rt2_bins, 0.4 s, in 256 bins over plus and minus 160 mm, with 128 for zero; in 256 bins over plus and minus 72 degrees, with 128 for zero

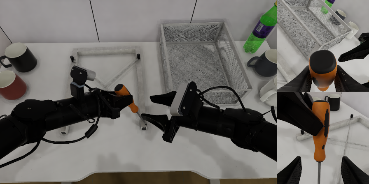R 253 -35 202, 41 84 -35, 90 -44 0, 48. L 278 33 213, 45 -79 -41, -63 -61 48, 28. Camera 20 4 643, 54 -1 -84, -3 -100 0

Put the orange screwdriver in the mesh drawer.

0 128 128 128 128 128 128 130 128 127 128 128 128 128 255
